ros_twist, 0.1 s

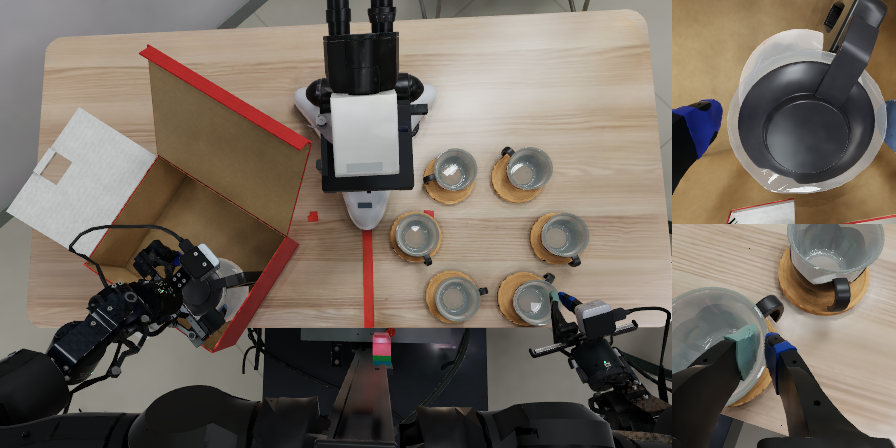R 142 -313 64, 77 22 -59, 28 -96 0, 5. L 156 278 115, 20 -21 -96, -74 -67 -1, 100. Camera 143 -4 926, 14 7 -99, 1 -100 -7

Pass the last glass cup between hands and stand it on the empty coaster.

right_twist: {linear: {x: -0.002, y: 0.000, z: -0.005}, angular: {x: -0.01, y: -0.03, z: 0.00}}
right_gripper: {position: 0.019}
left_twist: {linear: {x: -0.026, y: 0.022, z: -0.028}, angular: {x: 0.00, y: 0.00, z: 0.00}}
left_gripper: {position: 0.100}
